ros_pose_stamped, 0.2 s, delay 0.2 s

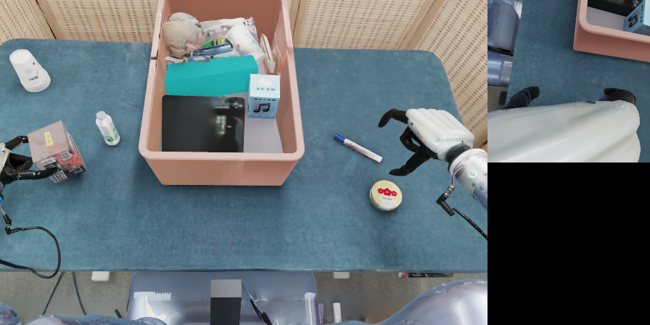R 358 -307 259, 8 44 -89, 98 13 15, 89, tips -2 80 135, -9 154 141, -21 77 98, -34 85 78, -49 82 69. L 397 414 101, 52 -73 -45, 82 58 0, 73, tips -11 80 134, 0 142 143, 12 81 93, 28 85 80, 45 83 72. Camera 2 7 845, 47 -5 -88, 1 -100 6
right_pose: {position: {x: 0.3583, y: -0.3066, z: 0.2591}, orientation: {x: -0.628, y: -0.743, z: -0.200, w: 0.114}}
right_gripper: {position: 0.0893}
right_thumb: {thumb_x: -0.0018, thumb_y: 0.0797, thumb_z: 0.1353}
right_index: {index_x: -0.0091, index_y: 0.1537, index_z: 0.1413}
right_middle: {middle_x: -0.0208, middle_y: 0.0774, middle_z: 0.0983}
right_ring: {ring_x: -0.0338, ring_y: 0.0850, ring_z: 0.0781}
right_little: {little_x: -0.0494, little_y: 0.0820, little_z: 0.0685}
left_pose: {position: {x: 0.3971, y: 0.4139, z: 0.1008}, orientation: {x: 0.391, y: 0.755, z: -0.242, w: 0.467}}
left_gripper: {position: 0.0725}
left_thumb: {thumb_x: -0.0110, thumb_y: 0.0797, thumb_z: 0.1339}
left_index: {index_x: -0.0003, index_y: 0.1416, index_z: 0.1426}
left_middle: {middle_x: 0.0122, middle_y: 0.0805, middle_z: 0.0932}
left_ring: {ring_x: 0.0278, ring_y: 0.0854, ring_z: 0.0798}
left_little: {little_x: 0.0445, little_y: 0.0831, little_z: 0.0717}

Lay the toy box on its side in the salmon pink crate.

right_pose: {position: {x: 0.3582, y: -0.3065, z: 0.2591}, orientation: {x: -0.629, y: -0.743, z: -0.201, w: 0.114}}
right_gripper: {position: 0.0959}
right_thumb: {thumb_x: -0.0017, thumb_y: 0.0800, thumb_z: 0.1350}
right_index: {index_x: -0.0092, index_y: 0.1533, index_z: 0.1414}
left_pose: {position: {x: 0.3975, y: 0.3912, z: 0.1383}, orientation: {x: 0.454, y: 0.734, z: -0.216, w: 0.457}}
left_gripper: {position: 0.0283}
